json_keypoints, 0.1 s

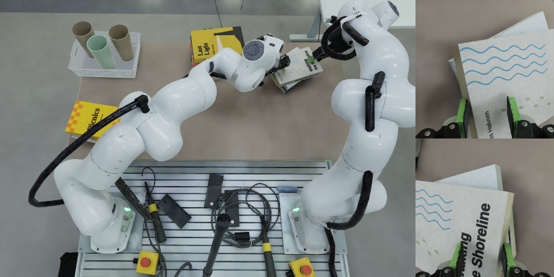R 620 -438 95, 5 53 -85, 41 -78 -47, 46. L 561 -276 98, 37 -43 -82, 16 -85 51, 45. Camera -215 16 1171, 40 0 -92, 0 -100 0
{"right": {"points": [613.8, -501.3, 196.9, 606.6, -411.7, 110.8, 633.7, -463.5, 80.0]}, "left": {"points": [515.8, -225.1, 196.6, 565.9, -303.9, 114.4, 555.4, -248.6, 81.1]}}

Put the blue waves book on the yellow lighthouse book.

{"right": {"points": [611.3, -492.3, 198.8, 602.6, -401.8, 113.8, 629.8, -453.2, 82.1]}, "left": {"points": [515.3, -231.7, 200.8, 566.1, -312.2, 120.5, 556.1, -256.8, 85.9]}}
